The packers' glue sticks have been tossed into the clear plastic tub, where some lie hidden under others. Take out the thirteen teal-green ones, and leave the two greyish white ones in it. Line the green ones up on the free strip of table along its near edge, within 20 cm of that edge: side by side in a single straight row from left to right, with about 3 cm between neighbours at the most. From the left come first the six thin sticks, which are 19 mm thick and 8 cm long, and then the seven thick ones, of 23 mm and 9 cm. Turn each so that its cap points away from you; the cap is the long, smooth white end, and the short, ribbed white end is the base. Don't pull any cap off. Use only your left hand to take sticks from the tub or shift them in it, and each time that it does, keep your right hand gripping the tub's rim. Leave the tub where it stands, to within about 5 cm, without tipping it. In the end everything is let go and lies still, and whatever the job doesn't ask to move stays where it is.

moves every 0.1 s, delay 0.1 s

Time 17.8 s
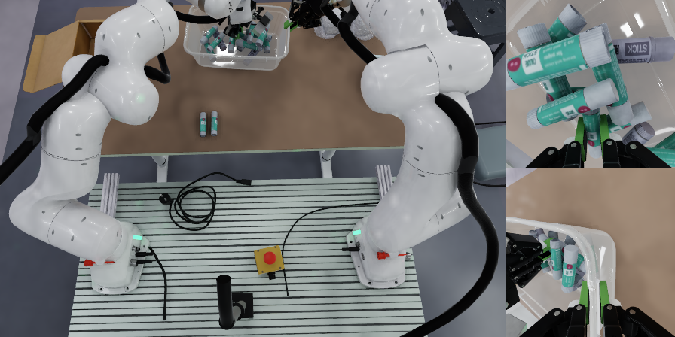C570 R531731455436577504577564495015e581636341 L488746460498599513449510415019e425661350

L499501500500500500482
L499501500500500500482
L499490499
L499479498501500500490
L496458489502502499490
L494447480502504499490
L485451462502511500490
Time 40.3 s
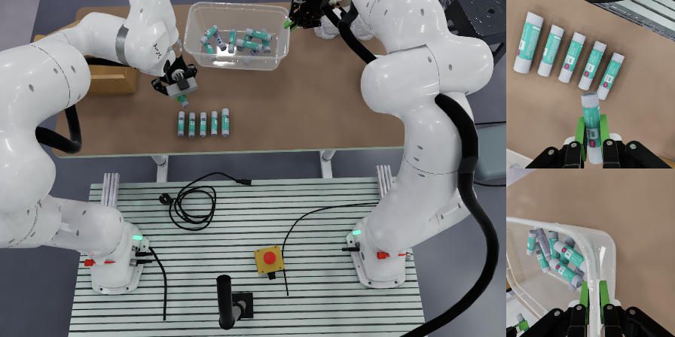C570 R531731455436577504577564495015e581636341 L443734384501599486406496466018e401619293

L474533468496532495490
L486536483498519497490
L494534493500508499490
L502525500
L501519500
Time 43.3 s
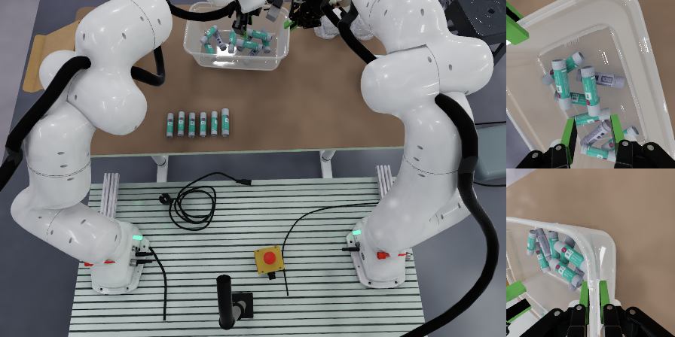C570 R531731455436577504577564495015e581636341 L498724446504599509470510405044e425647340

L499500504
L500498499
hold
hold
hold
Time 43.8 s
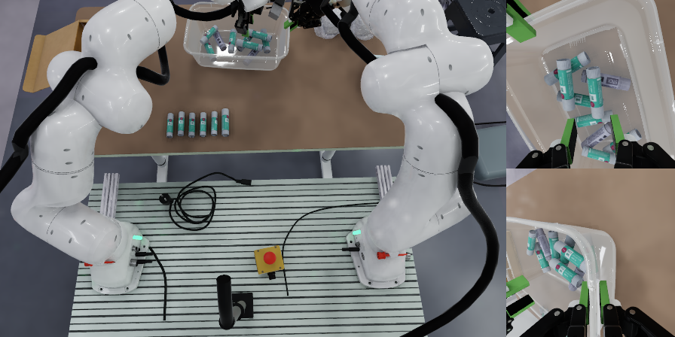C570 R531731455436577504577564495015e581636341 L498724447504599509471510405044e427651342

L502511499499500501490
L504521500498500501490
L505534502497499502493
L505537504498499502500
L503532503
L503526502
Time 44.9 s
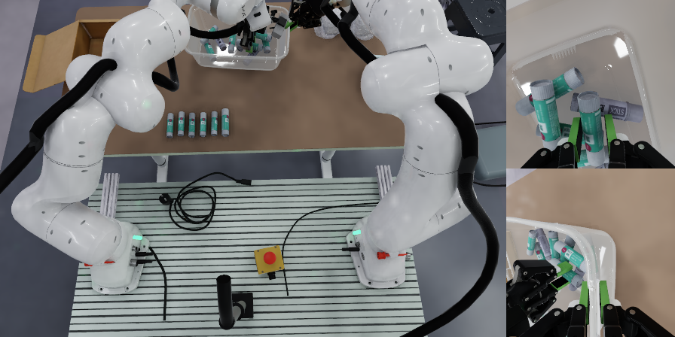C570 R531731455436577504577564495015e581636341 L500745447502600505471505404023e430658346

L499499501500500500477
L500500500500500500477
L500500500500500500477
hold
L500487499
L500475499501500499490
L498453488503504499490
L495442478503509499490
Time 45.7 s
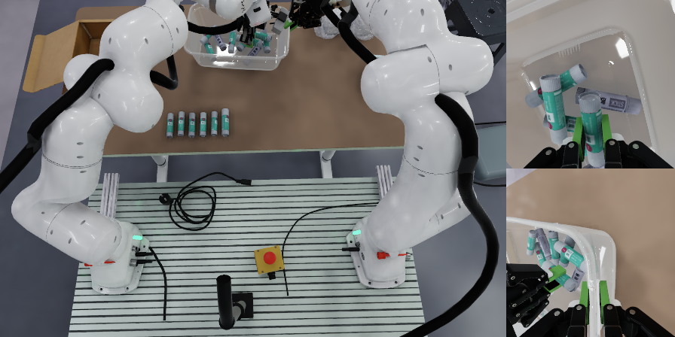C570 R531731455436577504577564495015e581636341 L500736447503600507469508405023e428653342

L490452454502520501490
L487469439501529502490
L486496428500533503490
L487505428500534503490
L487515429498535503490
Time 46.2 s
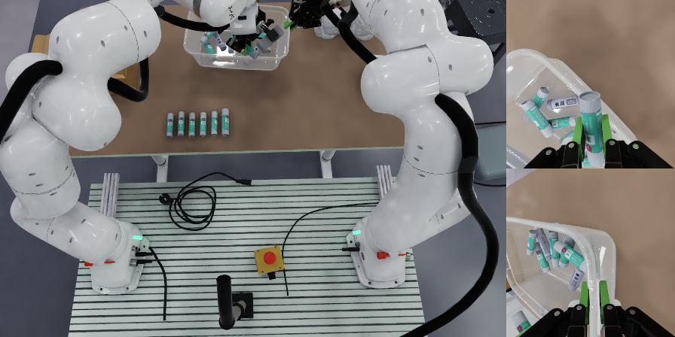C570 R531731455436577504577564495015e581636341 L496722416502600506426506433023e418632323

L488519430498534502490
L487525433497533502490
L488528435498532502490
L491535447498526501490
L493539458499520500490
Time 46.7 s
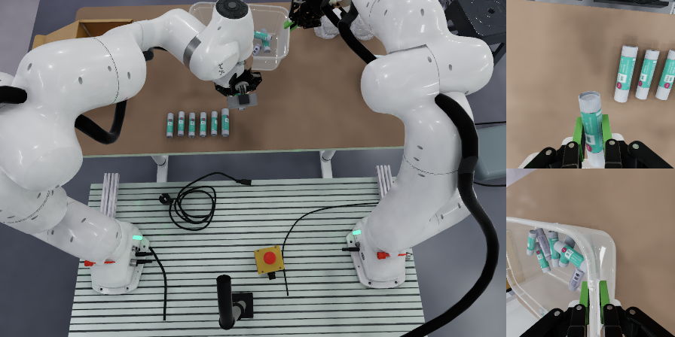C570 R531731455436577504577564495015e581636341 L491735382500600501401500486023e412623307

L495540478499511499490
L498536491500505499490
L500526500
L500519501
L500507501
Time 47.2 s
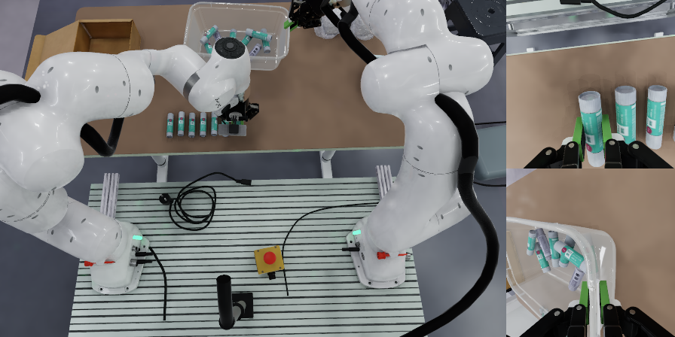C570 R531731455436577504577564495015e581636341 L490751376500600500400500497023e413624308

L500502501
hold
hold
L499500500500499500514
L499499500500499500509
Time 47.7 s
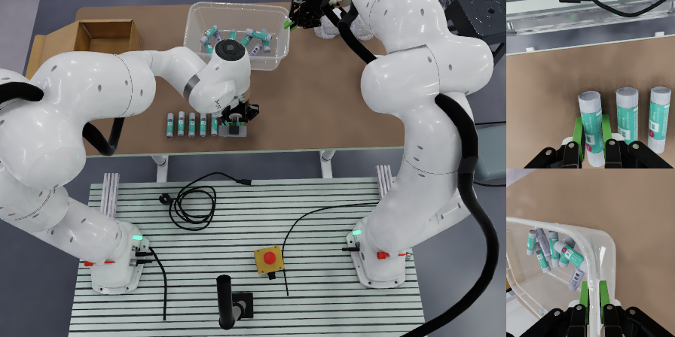C570 R531731455436577504577564495015e581636341 L490751376500600500400500497023e413624308

L500488500500500500509
L500477500
L503465519502491499500
L506462539503482497500
L509467558504477496512
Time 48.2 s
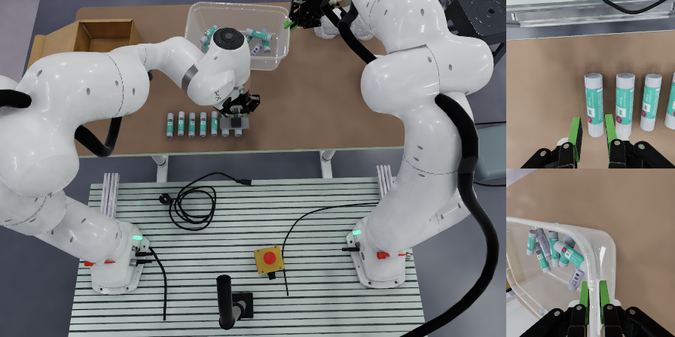C570 R531731455436577504577564495015e581636341 L491739384503600504401504483031e412623307

L510472562504475495512
L513474562504474494510
L512474562504474494500
L511475563503474493500
L512476564503473492500
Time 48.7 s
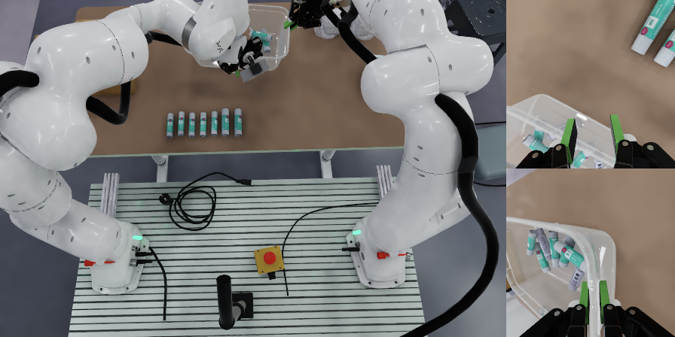C570 R531731455436577504577564495015e581636341 L496724417511598514422517440044e415629319

L513479565502473491500
L513481565502473491500
L513494562501475491500
L512505560501476491500
L508517536500485494500
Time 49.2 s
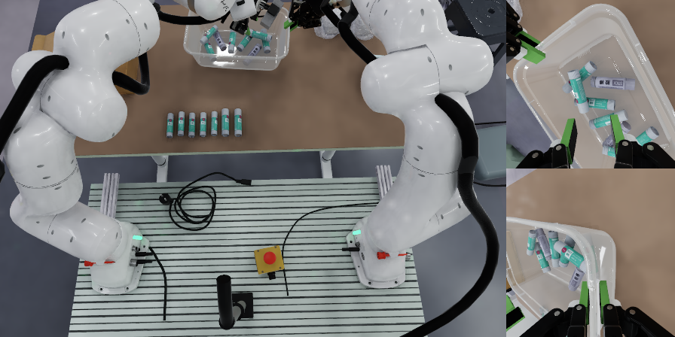C570 R531731455436577504577564495015e581636341 L501719450518595524463530412044e420639333

L505521515501495498500
L501511498
L499501500
L499497500
L499499500
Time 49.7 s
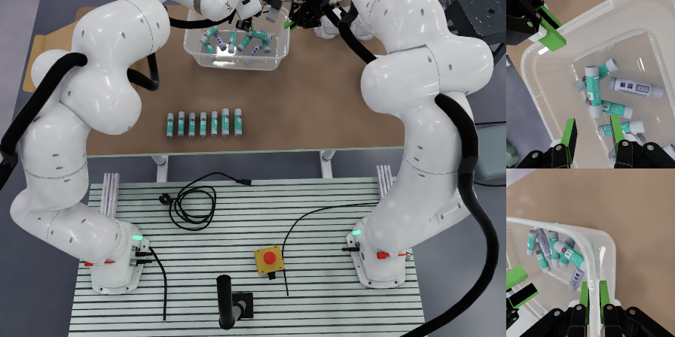C570 R531731455436577504577564495015e581636341 L502724454518595526467531411044e423644338

hold
hold
hold
L504511502499500500488
L507521504499500500488
L512533507500500499491
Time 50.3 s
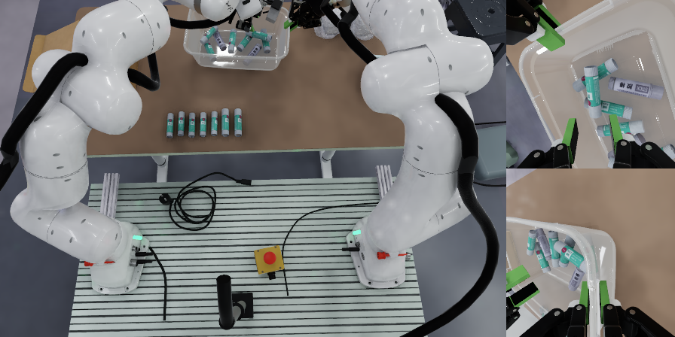C570 R531731455436577504577564495015e581636341 L503728454518595525467530411032e424647340

L514536509
L510531509
L507526509
L504516507
L502512504
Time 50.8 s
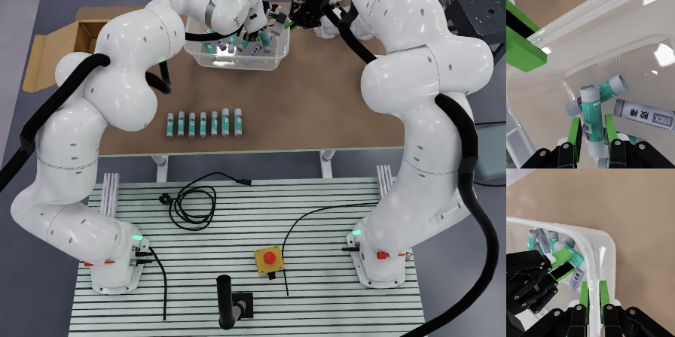C570 R531731455436577504577564495015e581636341 L507743458519595525467531411032e428655345

L502506502500499500468
L500502501500499500468
L501500500500500500471
L500500500500500500478
L500500500500500500478
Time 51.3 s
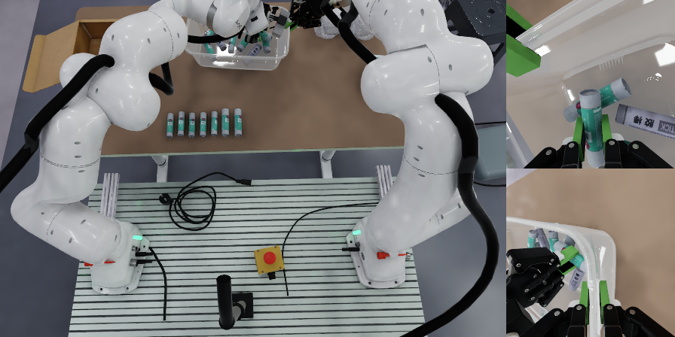C570 R531731455436577504577564495015e581636341 L508745458519595525468530410022e428655345

L500500500500500500478
L498489497
L497479494
L492459482500502502490
L490449472499505502490
L488453454498513505490
L488465443497518507490
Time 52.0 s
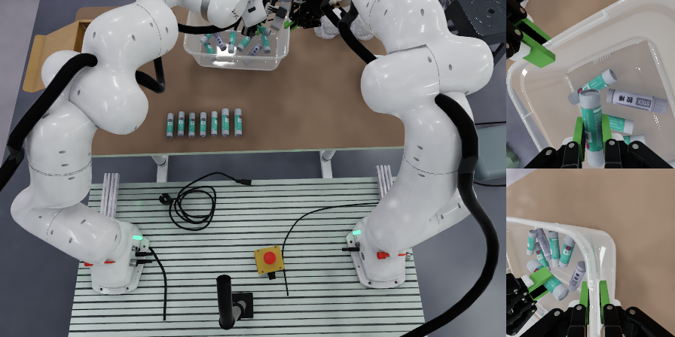C570 R531731455436577504577564495015e581636341 L505725448517596523458529414022e424644337

L490485434496523509490
L492494431496527509490
L492505431495529508490
L493510432495530507490
L494516433494530506490
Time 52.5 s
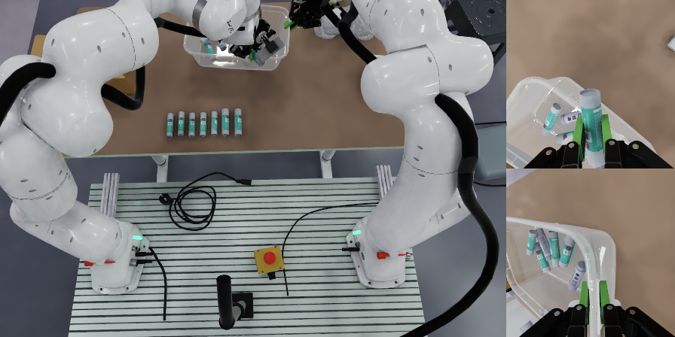C570 R531731455436577504577564495015e581636341 L502723413509599509418513444022e417630321

L495518433493529506490
L494523436493528505490
L494527439493527504490
L496534452494521502490
L497537464495516501490
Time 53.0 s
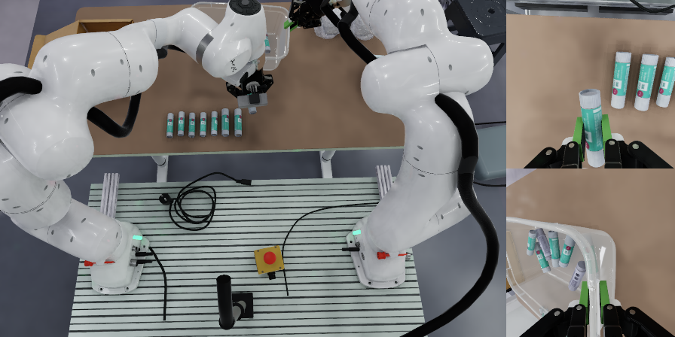C570 R531731455436577504577564495015e581636341 L500736381501600493401500489022e415626313

L499536483498509500490
L500533493499503499490
L501523500
L500517500
L500506501
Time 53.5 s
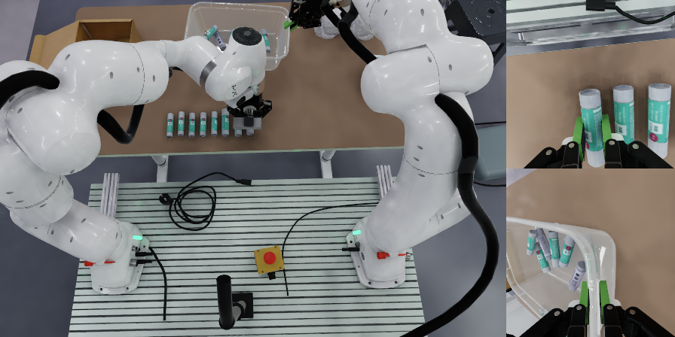C570 R531731455436577504577564495015e581636341 L500751377501600490400500497022e417628316

hold
hold
hold
L500499500501500500514
L500499499501500500509
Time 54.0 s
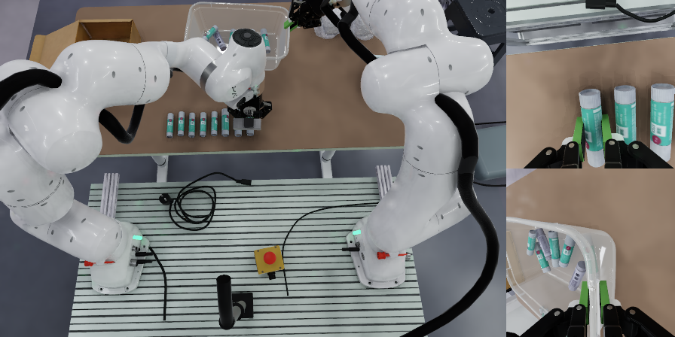C570 R531731455436577504577564495015e581636341 L500751377501600491400500497022e417628316

L500487499500500500509
L499476500
L497457515501485501513
L496449529502471501513
L496457544503459501510
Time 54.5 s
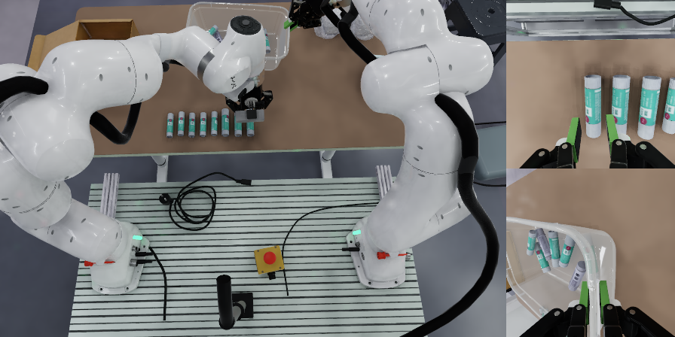C570 R531731455436577504577564495015e581636341 L499735383502600494403500475044e415626314

L496471548502453501500
L497484552502451500500
L497485553502451500500
L497485552502451499500
L497487551502451499500
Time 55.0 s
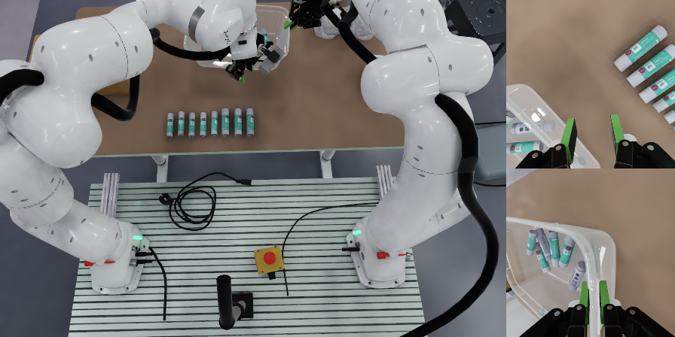C570 R531731455436577504577564495015e581636341 L496724410505600502461503408044e416629320

L498491551502452497500
L497492552501452496500
L497492552501451495500
L497494552500451494500
L499499549500453494500
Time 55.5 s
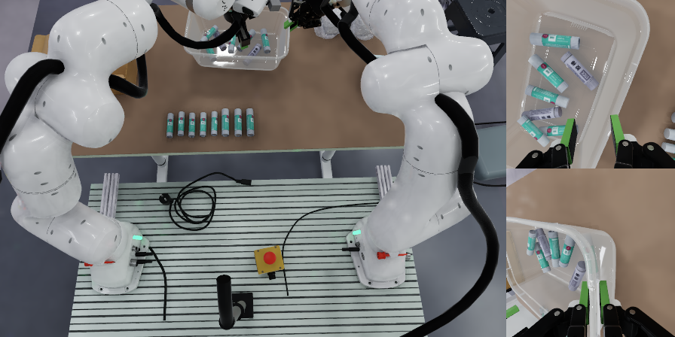C570 R531731455436577504577564495015e581636341 L493719437508599510550505414044e420637330

L499503548500455493500
L499512533500470495500
L500518519500484497500
L502513505499494499500
L502503502
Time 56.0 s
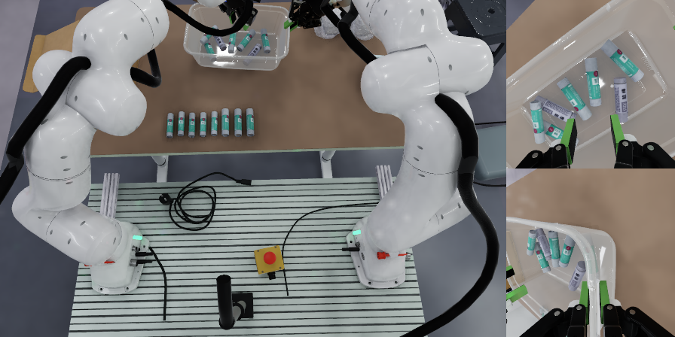C570 R531731455436577504577564495015e581636341 L492725451509599515585500447044e425645338

L500498500
L499500500
L500502499
hold
hold
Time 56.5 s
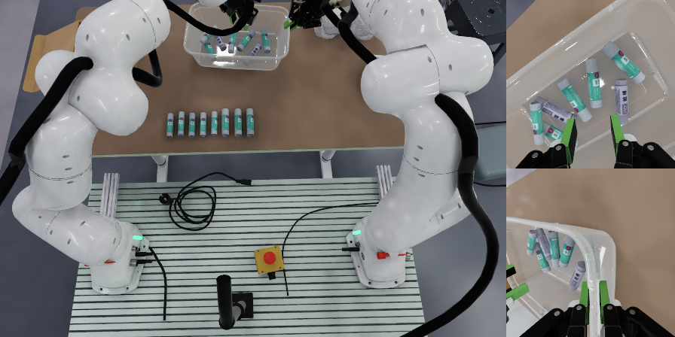C570 R531731455436577504577564495015e581636341 L492724451509599514585500447044e426647339

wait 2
L501509502500500500491
L503518505500500500491
L506533509500500500493
L509541512
L509539511
L507534510
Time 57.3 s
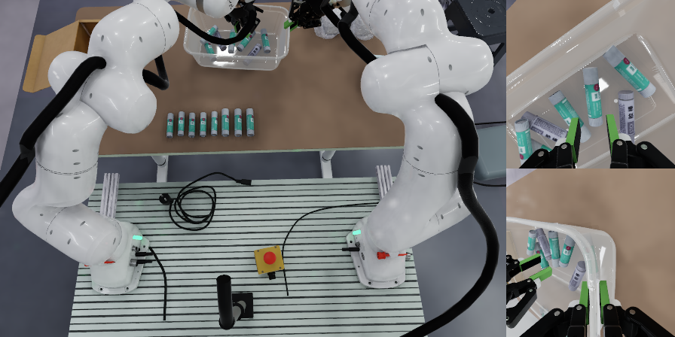C570 R531731455436577504577564495015e581636341 L495741455509599514585500447035e428653343

L504525506
L502522504
L502516502
L501511501
L500504501501499500465
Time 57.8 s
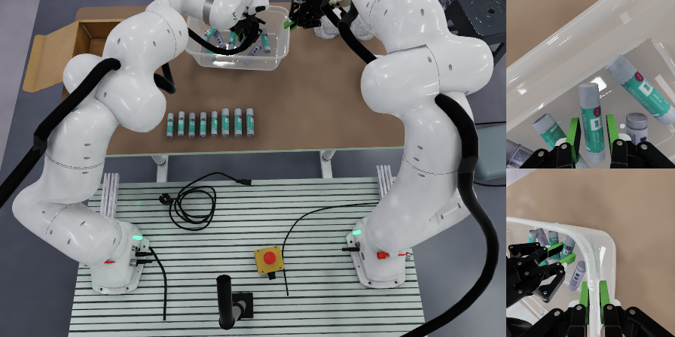C570 R531731455436577504577564495015e581636341 L496751457509599514585500447035e430659346

L500501501501499500465
L500500500500500500468
L500500499500500500477
L500500499500500500478
L500500499500500500478
L499487498
L498475498
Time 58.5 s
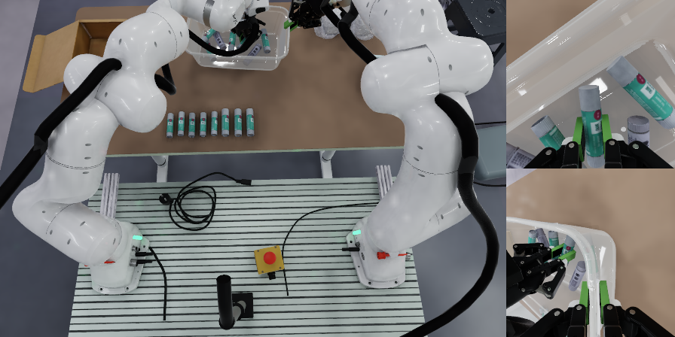C570 R531731455436577504577564495015e581636341 L496751457509598515585500447023e430656345

L498452488500498500490
L499441480499497500490
L503444460499493501490
L505455446499489501490
L508476433500487501490
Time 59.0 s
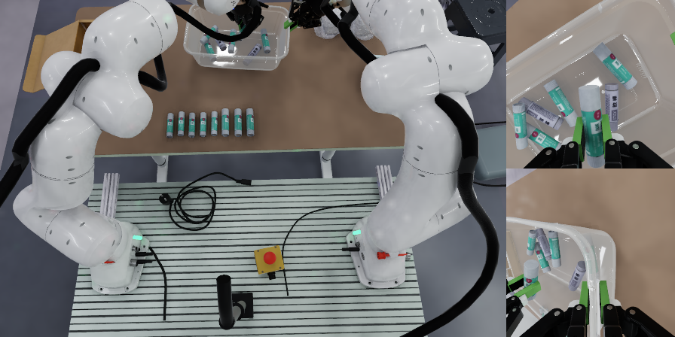C570 R531731455436577504577564495015e581636341 L497724443508599514590499456023e426643334

L509485430501486500490
L509496430501485500490
L510501430501484501490
L510508430501484501490
L511511431501485500490
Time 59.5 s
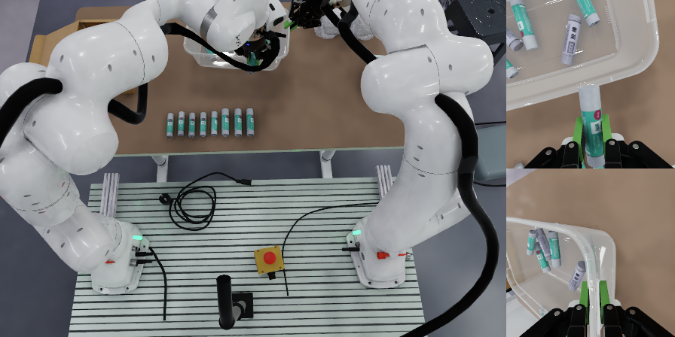C570 R531731455436577504577564495015e581636341 L504722406503599516598500482023e421628313

L510523435501486500490
L509531439501487500490
L508542456501490500490
L506546469501493500490
L502543489501496500490
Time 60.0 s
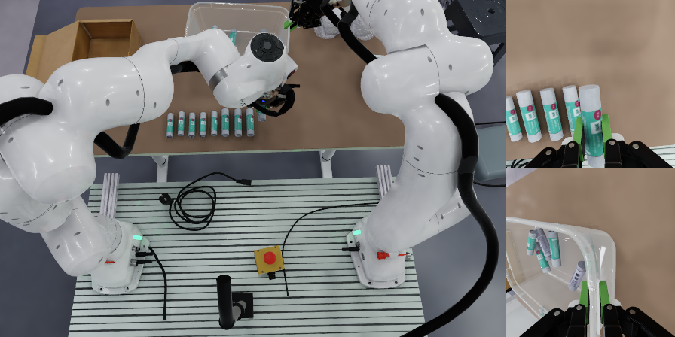C570 R531731455436577504577564495015e581636341 L509739378499599516600500502023e420625305

L502538497
L501525501
L500517502
L501506501
L501501501
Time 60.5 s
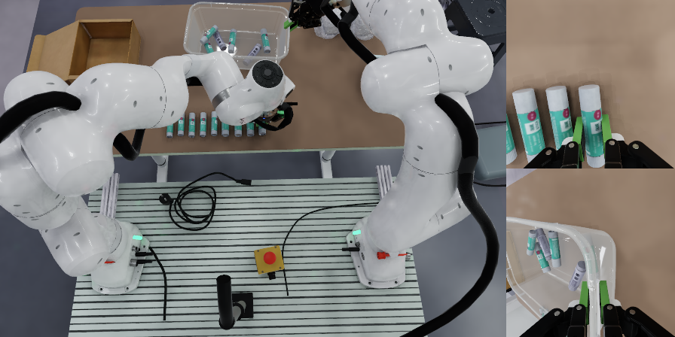C570 R531731455436577504577564495015e581636341 L509752377499599516600500503023e425628308

hold
hold
L501499501501500500514
L500499501501500500509
L500488500500500500509
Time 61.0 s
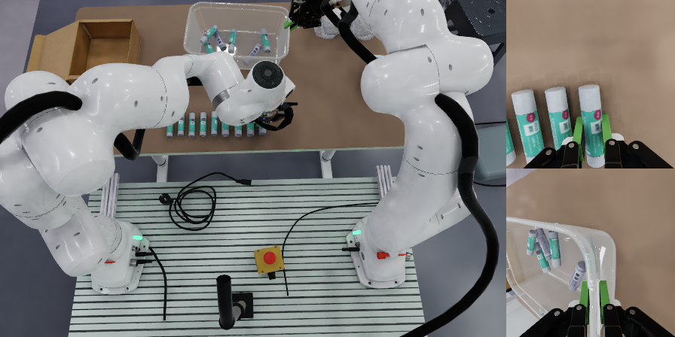C570 R531731455436577504577564495015e581636341 L510751377499598517600500503030e424627308

L500477500
L495459513499500500512
L491451526499501500513
L484458547498502501510
L481469556497503501500
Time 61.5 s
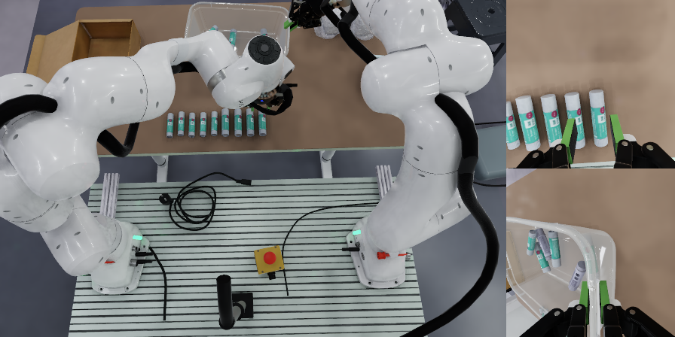C570 R531731455436577504577564495015e581636341 L506732388500599517600500502045e420626308

L481482562497503500500
L482485564497503500500
L482487563497504500500
L483489564496504500500
L481491565497503500500
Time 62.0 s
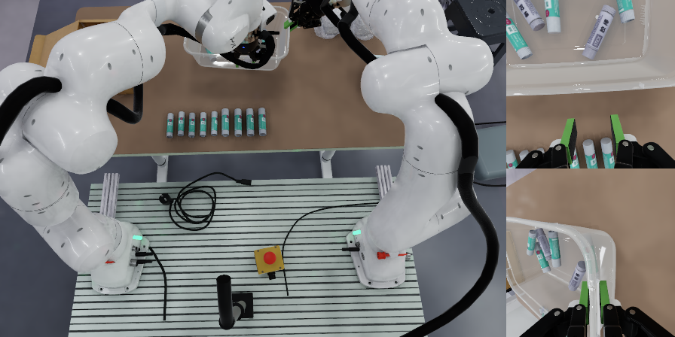C570 R531731455436577504577564495015e581636341 L494724420501599513600500496045e422632320

L481492566497503501500
L483494563497503500500
L484498560497503500500
L489505542498503500500
L495509525
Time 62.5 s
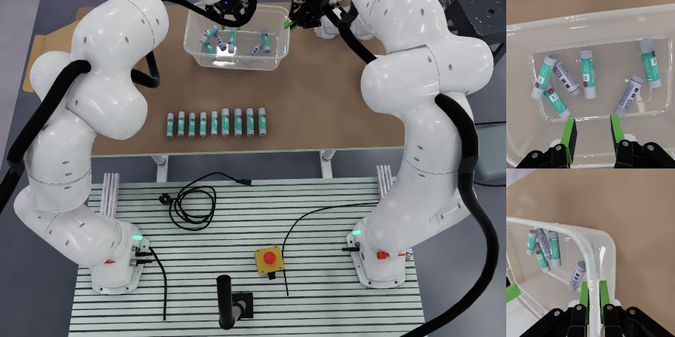C570 R531731455436577504577564495015e581636341 L483723451500600509600500492045e426644336

L502506507
L501501502
hold
hold
hold
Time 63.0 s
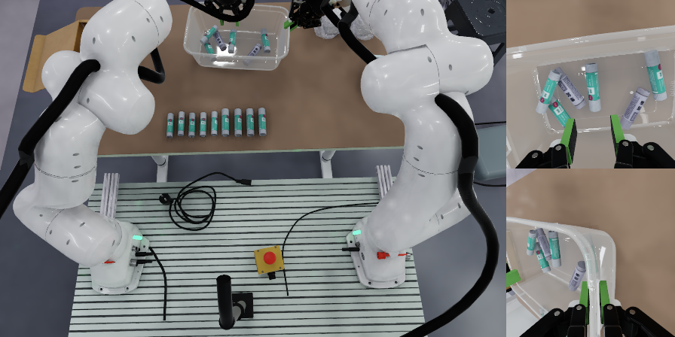C570 R531731455436577504577564495015e581636341 L483724453500600509600500491045e427649341

hold
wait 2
L500510502499500500488
L501518504499500500488
L502533508500500500491
L503539511
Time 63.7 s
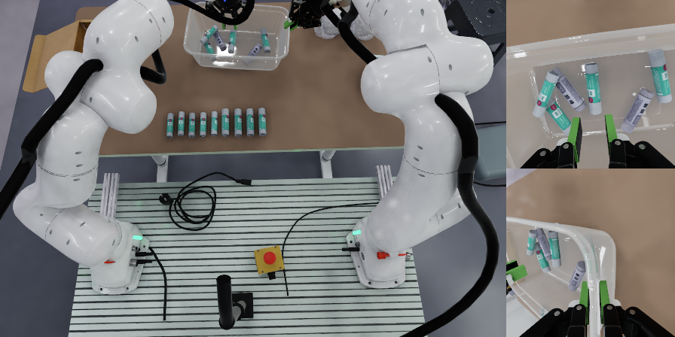C570 R531731455436577504577564495015e581636341 L483731454500600508600500491032e428652342

L502539509
L501535508
L501526505
L501522502
L501515501
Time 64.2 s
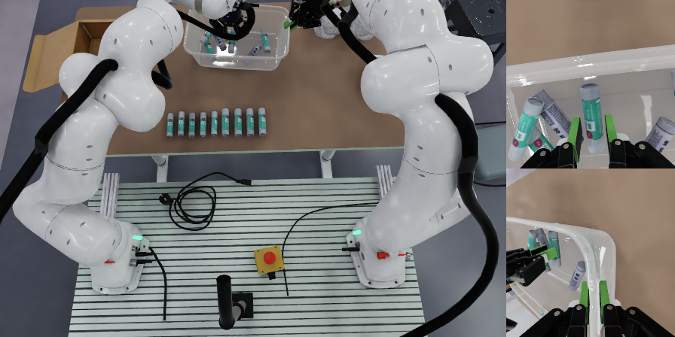C570 R531731455436577504577564495015e581636341 L484748457500600508600501491032e429658346

L501511501
L501505501500501499468
L500502501500501499468
L500500501500500500471
L500499500500500500478
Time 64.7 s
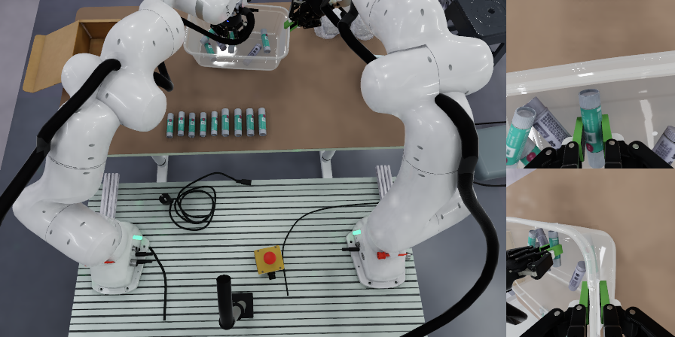C570 R531731455436577504577564495015e581636341 L483751457501600508600500491022e430659347

L501499500500500500478
L500499500500500500478
hold
L500489500
L500478499501500500490
L503456491501507500490
L505445482501515501490
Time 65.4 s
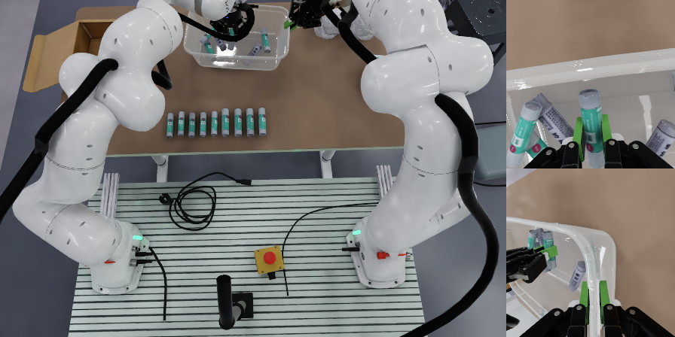C570 R531731455436577504577564495015e581636341 L484743457502600509599500487022e428655344

L512449467499530503490
L515461458499542504490
L519478454498545503490
L516483456499545503490
L515489456498546503490
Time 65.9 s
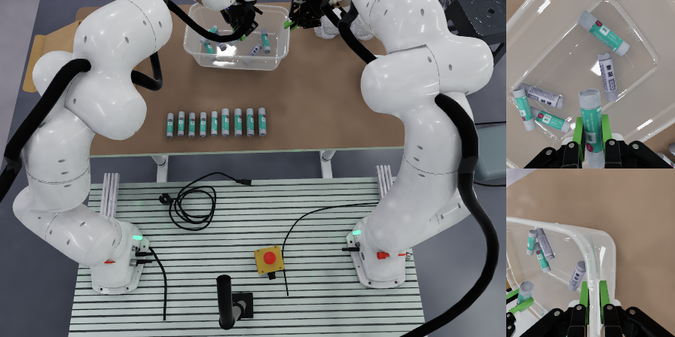C570 R531731455436577504577564495015e581636341 L493723436502600505565503424022e425642334

L517492456498546503490
L517495456498546502490
L516495458498545501490
L516497457498545500490
L516499457498546500490
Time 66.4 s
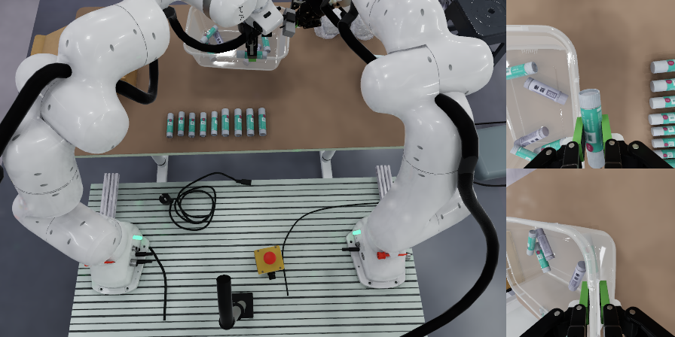C570 R531731455436577504577564495015e581636341 L503720414501600500484500401022e422635326

L517503456498546500490
L517505457497546500490
L517509458497546499490
L517512458497545498490
L516524459498544497490
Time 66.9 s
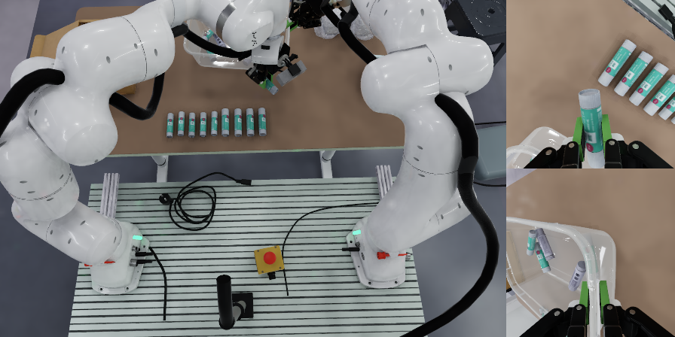C570 R531731455436577504577564495015e581636341 L513724391500600494414497448022e422632321

L517533459498543496490
L512543471498531497490
L508546483499520498490
L504541496500510499490
L503534499500503499490
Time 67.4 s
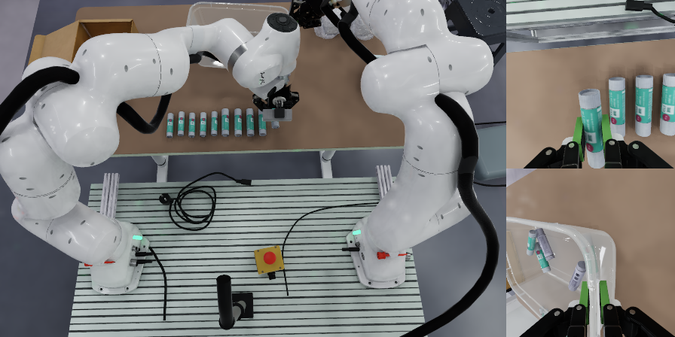C570 R531731455436577504577564495015e581636341 L519745377500600490400500497022e424633322

L501521501
L500515501
L500507501
L501503501
hold
